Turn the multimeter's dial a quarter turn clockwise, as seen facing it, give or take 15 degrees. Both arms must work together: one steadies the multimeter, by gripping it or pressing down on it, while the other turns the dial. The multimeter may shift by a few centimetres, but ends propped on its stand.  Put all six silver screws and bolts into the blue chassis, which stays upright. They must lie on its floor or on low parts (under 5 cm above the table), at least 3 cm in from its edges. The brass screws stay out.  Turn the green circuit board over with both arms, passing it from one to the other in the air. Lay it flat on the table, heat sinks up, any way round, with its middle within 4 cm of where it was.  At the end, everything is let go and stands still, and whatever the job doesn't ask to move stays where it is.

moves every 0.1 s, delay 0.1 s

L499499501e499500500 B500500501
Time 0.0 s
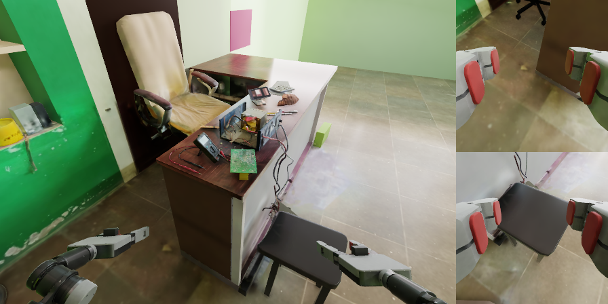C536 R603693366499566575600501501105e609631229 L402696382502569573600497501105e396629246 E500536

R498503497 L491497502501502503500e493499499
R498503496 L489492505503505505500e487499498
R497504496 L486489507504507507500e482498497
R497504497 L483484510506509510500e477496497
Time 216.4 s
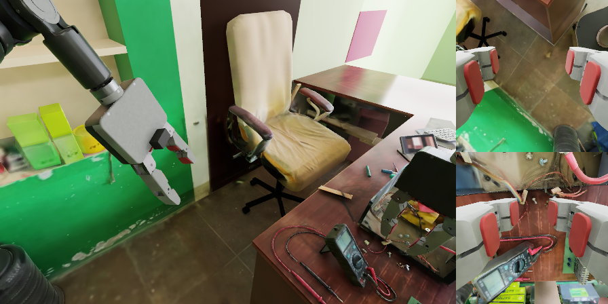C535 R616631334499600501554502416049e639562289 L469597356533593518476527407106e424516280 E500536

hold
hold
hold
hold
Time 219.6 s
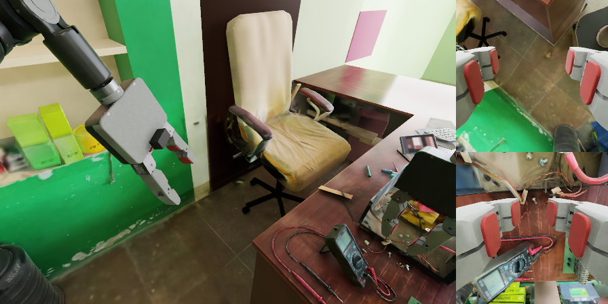C535 R616631334499600501554502416050e639562289 L469597356533593518476527407106e424516280 E500536

hold
hold
hold
hold
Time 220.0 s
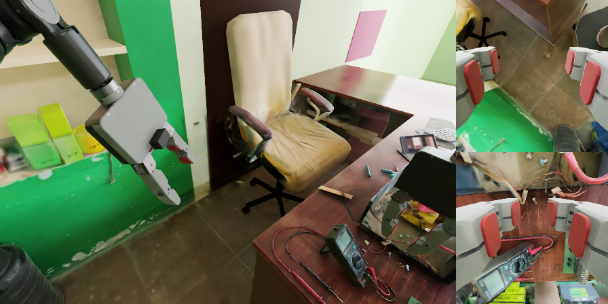C535 R616631334499600501554502416049e639562289 L469597356533593518476527407106e424516280 E500536

hold
hold
hold
hold
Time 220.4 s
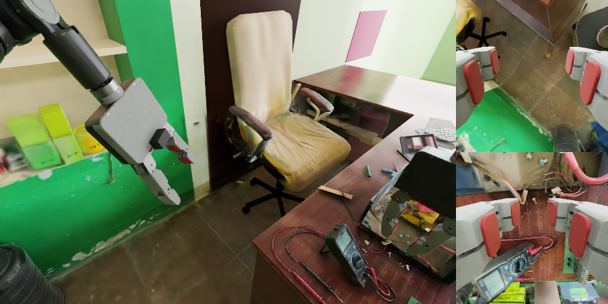C535 R616631334499600501554502416048e639562289 L469597356533593518476527407106e424516280 E500536

hold
hold
hold
hold
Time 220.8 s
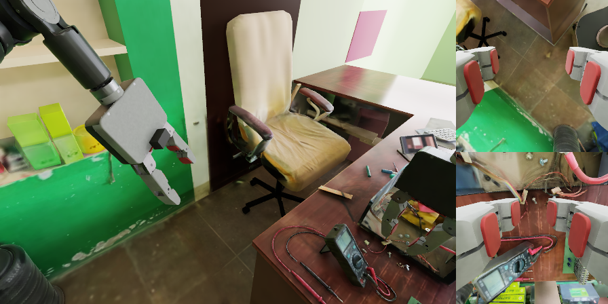C535 R616631334499600501554502416048e639562289 L469597356533593518476527407106e424516280 E500536

hold
hold
hold
hold
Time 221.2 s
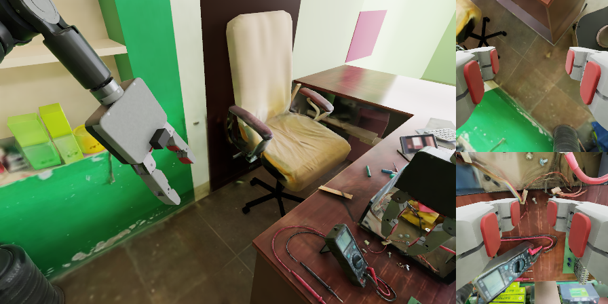C535 R616631334499600501554502416048e639562289 L469597356533593518476527407106e424516280 E500536

R500505500500500500484
R500509500500499500482
R500510499
R500509499
